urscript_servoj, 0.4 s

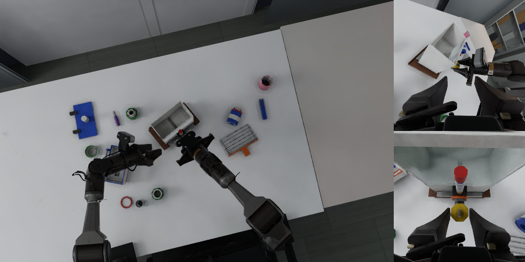R joints 35 107 -68 -4 22 7, 404 -66 80, 47 24 -85, 45 -89 0, 43. L joints -10 107 -78 -66 61 46, 397 60 196, 18 -82 -55, -50 -55 67, 60. Camera 237 -64 1499, 15 -3 -99, -22 -98 0
servoj([0.6037, 1.8746, -1.1796, -0.0679, 0.3822, 0.1281]) # right
rq_move(146) # right
servoj([-0.1777, 1.8614, -1.3667, -1.1464, 1.0591, 0.7992]) # left
rq_move(102) # left

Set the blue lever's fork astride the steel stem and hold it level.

servoj([0.6034, 1.8693, -1.1865, -0.0638, 0.3883, 0.1231]) # right
rq_move(101) # left
